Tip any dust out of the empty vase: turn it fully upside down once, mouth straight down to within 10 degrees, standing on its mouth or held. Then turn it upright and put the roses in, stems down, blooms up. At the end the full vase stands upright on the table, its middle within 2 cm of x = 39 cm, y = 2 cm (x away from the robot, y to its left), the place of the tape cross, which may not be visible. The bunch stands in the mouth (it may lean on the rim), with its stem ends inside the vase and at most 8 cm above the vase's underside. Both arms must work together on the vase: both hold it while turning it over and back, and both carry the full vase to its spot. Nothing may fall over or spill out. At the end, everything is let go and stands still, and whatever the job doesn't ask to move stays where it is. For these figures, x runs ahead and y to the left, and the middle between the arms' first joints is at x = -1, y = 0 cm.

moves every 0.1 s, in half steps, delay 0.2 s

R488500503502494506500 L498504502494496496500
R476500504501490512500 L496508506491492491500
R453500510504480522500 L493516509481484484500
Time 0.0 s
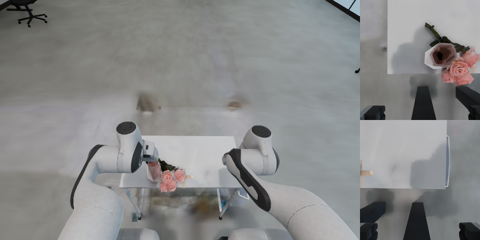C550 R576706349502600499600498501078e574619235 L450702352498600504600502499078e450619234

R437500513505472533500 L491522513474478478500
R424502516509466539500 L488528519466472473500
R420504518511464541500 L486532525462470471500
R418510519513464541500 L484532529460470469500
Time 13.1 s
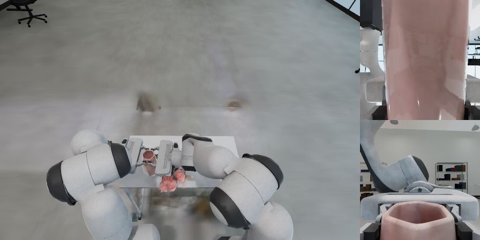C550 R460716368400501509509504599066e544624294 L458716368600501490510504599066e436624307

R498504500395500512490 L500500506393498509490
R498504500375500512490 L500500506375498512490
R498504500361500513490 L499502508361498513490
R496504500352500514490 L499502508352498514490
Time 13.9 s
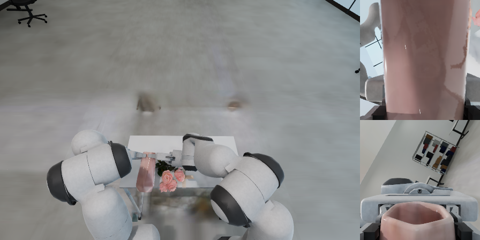C550 R461716369401500510503593536066e545624295 L459716368600499492504593535066e436624307

R494500496387498511490 L498502506387502511490
R494500496377498512490e517498513 L498502504377502512490
R494498496361498513490e519498514 L498502504359502513490
R494498496354496514490 L498500504353502512490
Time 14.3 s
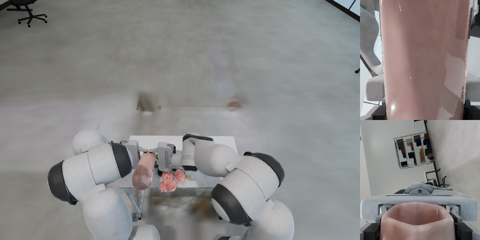C550 R461717369401500511497596472066e545624296 L458716368600500492498596472065e437624307

R494496496352496516490 L498500506353502512490
R494496496366496515490 L498500506365502511490
R494494498380498514490 L498500506379502510490
R494494498409498511490 L498498506407502507490
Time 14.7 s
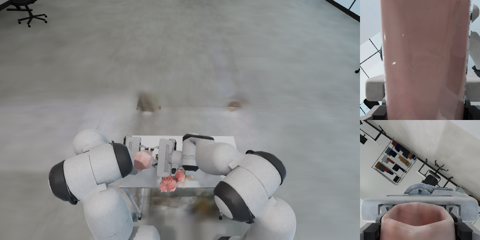C550 R461717369401501510491552415066e547623298 L459717368600501492492552415065e438624307

R494492498431498508490 L498498506431502504490
R494492498459498505490 L498498506460500501490
R494494500478498502490 L498500506478502500490
R494494500490498501490 L498500506490502499490
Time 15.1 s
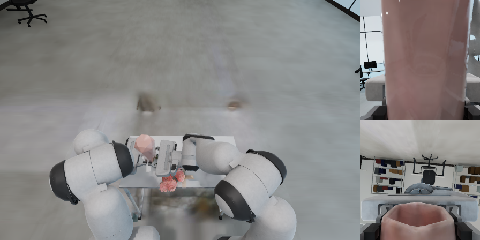C550 R461717369400501510490507401066e548624298 L459716368600501491491507401065e438624307

R496494500 L498500506
R496494500 L498500506
R496494500 L498500506
R496496500 L498502506
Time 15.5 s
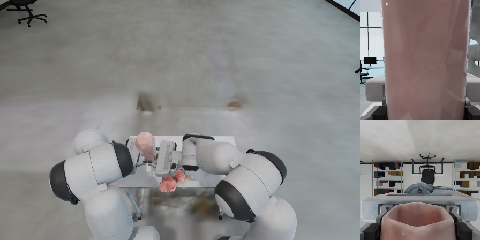C550 R461717369400500510490500400066e548623298 L458716368600500491491500400065e438624307

R496496500 L498502506
R496498500 L498504506
R496498498 L500504504
R496498498 L500504504
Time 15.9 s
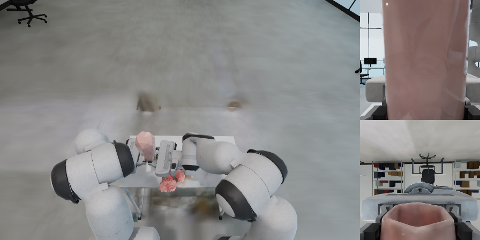C550 R461717369400501510490500400066e548623298 L458716368600499491491500400065e438624308

R496498496 L500504502
R496498494 L500504500
R496498494 L500504500
R496498494 L500504500
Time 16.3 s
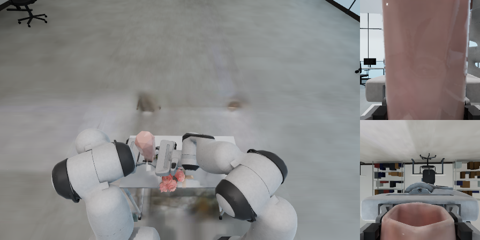C550 R461717369401501510490500401066e548623298 L458716369600499491491500400065e439624309

R496498494 L500504500
R496498494 L500504500
R496498494 L500504500
R496498494 L500506500
R496500494514498501490 L500506500514500501490
R496500494528498498490 L500506500528500500490
R496500494558498497490 L500506500558500497490
R496500494583498493490 L500506500583500495490
R497500492611498491490 L500506500611500493490
R497500492631498489490 L500506500631500491490
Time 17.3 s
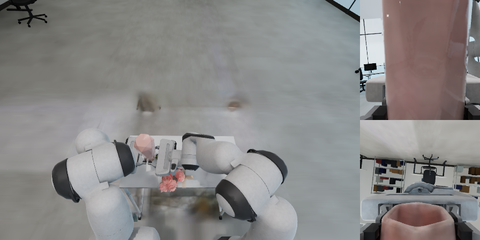C550 R461716370401501510490516402066e548623298 L458716369600499491491516402065e438624309

R497500492645498488490 L500506500645500490490
R497502490652498486490 L498506498651500488490
R497502490656498486490 L498508498655498488490
R497502490658498487490 L498506498657498489490
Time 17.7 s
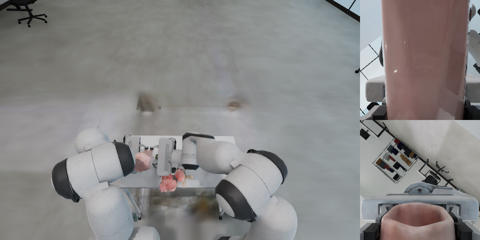C550 R461716370401501510494572431066e548623298 L458716369600498491495572431065e438624309

R497502490654498486490 L500506500657498489490
R497502490613498491490 L500506500613498493490
R497504490615498491490 L500506500615498495490
R497504490627498492490 L500504500627498494490
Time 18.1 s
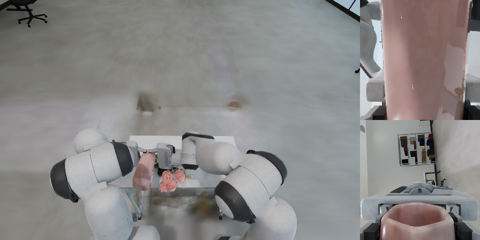C550 R461716370400502510501600499065e548623297 L458716369600498491502600499065e437625309

R497504490643498489490e496502502 L500504500643498491490
R497504490649498490490e498502502 L500504498651498492490
R499506490653498488490 L500504498653498492490
R499506490639498489490 L500506498639500495490
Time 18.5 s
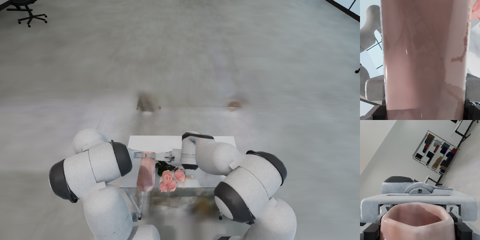C550 R461716370400502510507581559065e547623297 L458716369600497491508581558065e436625309

R499508490625498490490 L502506498625500496490
R499508490597500494490 L502506498596500500490
R499508490575500496490 L502506496574500500490
R520508498546500498490 L524506504546500504490
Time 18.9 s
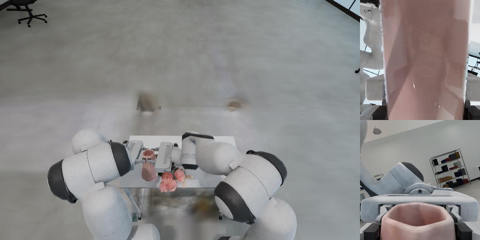C550 R460715370400501509509526596065e547623297 L458716369600497491510526596065e436625309

R542508505528500498490 L543506512528500504490
R569506516516500499490 L570504522516500505490
R587506521510500501490 L590504527511498507490
R587504519508500501490 L590502523507500507490
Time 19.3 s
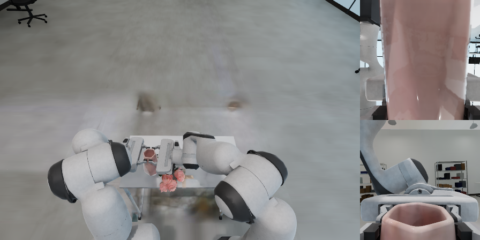C550 R463716371400501509509504599065e548623297 L460716370599497490510504599065e436625309

R591504517506500502490 L593502522505500506490
R591502515 L593502522505498506490
R585502513 L587500519504498506490
R587502515 L591500519503498508490
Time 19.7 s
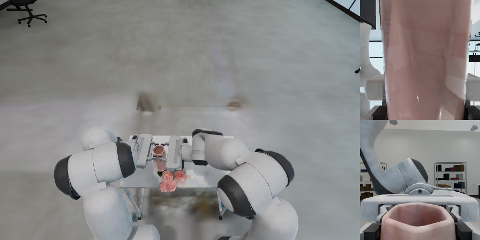C550 R475716376400501509509501600065e551623299 L473716376599497490510501599065e439625310

R589500517 L593500522501498508490
R585500517 L587498521501498508490
R587500519 L590498523501500508490
R589500521 L590500527501500508490
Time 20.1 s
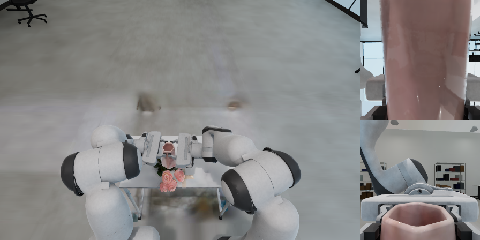C550 R488716380400501509509500600065e555622301 L486716380600497491509500600065e443625311

R584502523 L586502527501500508490
R586506525 L590506529502500506490
R588510527 L590508533502500506490
R582512529 L586512533502500506490
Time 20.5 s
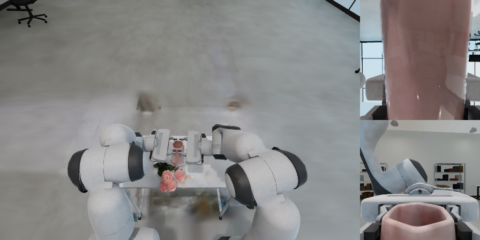C550 R501715384400501509509500600065e559622303 L499715384600497491509500600065e447625312

R582520533e511520541 L585520537501498508490
R583528535e508528551 L585528539501498508490
R577532534 L579532538501498508490
R562556531 L565556535501498508490
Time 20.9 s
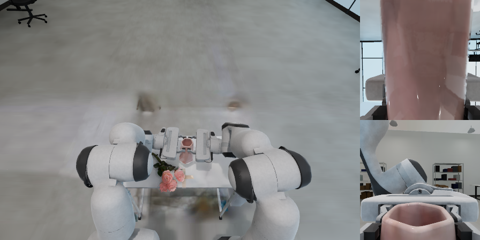C550 R514715388400501510510500600065e562623305 L512715387599497490510500599065e451627314

R546576526 L550576530501498508490
R532584521 L536584525504498506490
R519588516 L522588520505498506490
R509580513506498500490 L513580515507498507490
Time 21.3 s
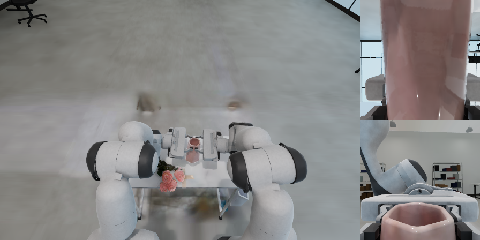C550 R524721391400501510510503599065e563627312 L521721391599497490510503599065e454631320

R503570510508500503490 L507570513507498509490
R501552508508500503490 L503552512509500509490
R502544506510500503490 L503544510509500509490
R500536506510502503490 L503536510509500509490
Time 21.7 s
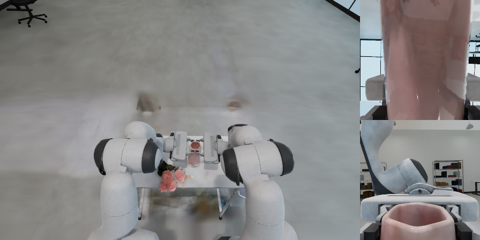C550 R526731392400502509509504600065e560633319 L523731392599496491509504599065e455637326

R500532504510502505490 L503532508509500509490
R500530504508502505490 L504530506509500509490
R500530504508502505490 L502528506509500509490
R500530504508502505490 L502528506509500509490
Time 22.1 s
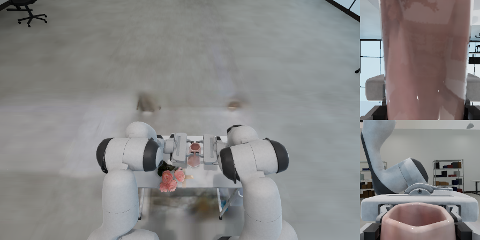C550 R526735392400502509509504600065e559636322 L523736392600496491509504600065e455640329

R500524504510502505490 L502524506509500509490
R500522504510502505490 L504522506509502509490
R500520504508502505490 L504520506509502509490
R500516502508502505490 L504516506509502509490
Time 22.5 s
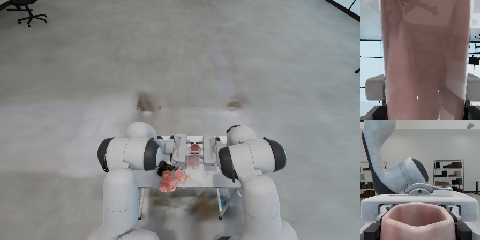C550 R526738392400502508508504600065e559638324 L523738392600496491509504600065e456642330

R500514502508502505490 L502514504509502509490
R500512502510502505490 L502512504509502509490
R500510500510502505490 L502510504509502509490
R500510500510502505490 L502510504509502509490
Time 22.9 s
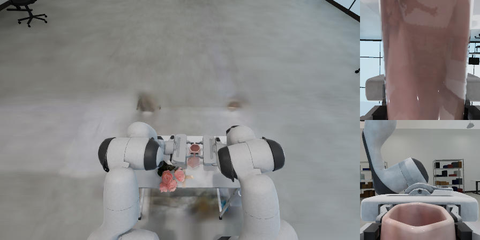C550 R526739393400502508508504600065e559639325 L523739392600496491509504600065e456643331

R500508500508502505490 L502508504509502509490
R500510500508502505490 L502508504509502509490
R500510500508502505490 L502508504509502509490
R500510500508502505490 L502510504509502509490
R500510500508502505490 L502510504507502509490
R500510500508502505490 L502510502507502509490
R500510500508502505490 L502508502507502509490
R500508500508502505490 L502508504509502509490
R500508500508502505490 L502508504507502509490
R500506500506502502490 L502506502507502509490
R500506500506502502490 L502506502505502506490
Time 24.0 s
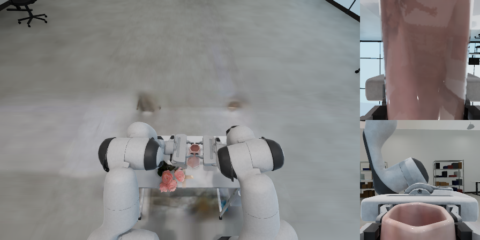C550 R526740393400501508508503600065e559639325 L523740393600496491509503600065e456643331

R500506500506502502490 L502506502505502506490
R500506500506502502490 L502506502505502506490
R500506500506502502490 L502506502505502506490
R500506500506502502490 L502506502505502506490
R500506500506502502490 L502506502505502506490
R500506500506502502490 L502506502505502506490
R500506500506502502490 L502506502505502506490
R500506500506502502490 L502506502505502506490
R500506498506502502490 L502506500505502506490
R500506498506502502490 L500506500505502506490
R500506498506502502490 L500506500505502506514
R500506498506502502490 L500506500505502506513
R500506500506502502490 L500506500505502506511
R508504503 L495508494504502506500
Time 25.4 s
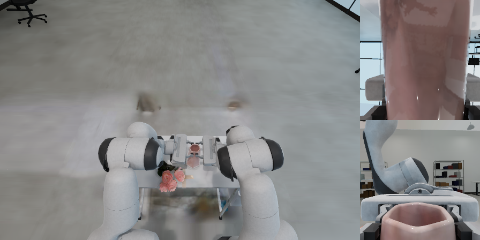C550 R525740392400501508508502600065e558640326 L524740393600497491509502600072e456643331

R510504503 L491508493
R510504503 L489506493
R510504503 L476490494504500506500
R508504503 L464472495505500508500
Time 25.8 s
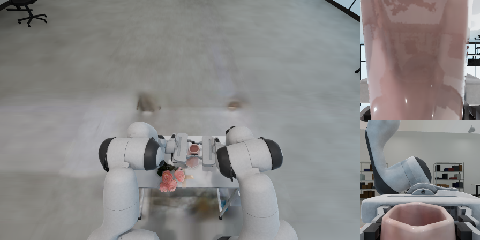C550 R525740392400499508508501600065e558640326 L525740393600499491509501600078e456642331

R508504503 L454458496513500519500
R508504503 L450450494520500530500
R506504500 L445446492525500538500
R506504498 L441444489529502542500
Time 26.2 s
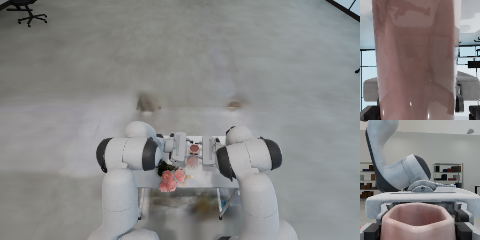C550 R525740393400499509509500600065e558640326 L521739394599505490510497599078e455640329

R504504498 L439448481529504542500
R504504498 L442456471527506544500
R504504498 L445472465525508544500
R504504498 L445484461525510544500
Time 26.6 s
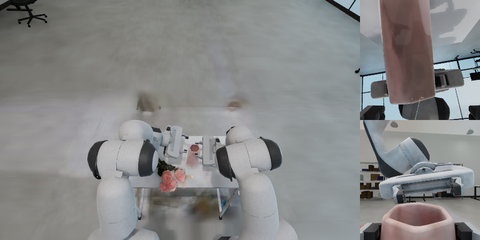C550 R525740393400499509509500600065e558640326 L513732397596528491513484598078e454631320

R504504498 L443498459525512544500
R504504498 L443508459525514542500
R504504498 L445518457523514542492
R504504498 L447524458521516542492
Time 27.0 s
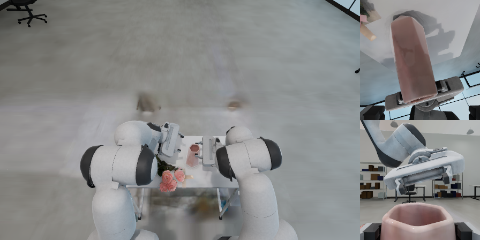C550 R525740393400499509510500600065e558640326 L505730396587548492522475594078e454625312

R502504498 L449530458521518544484
R502504498 L451532458519518544484
R502504500 L453532458519518544489
R502504500 L453532458517520543505
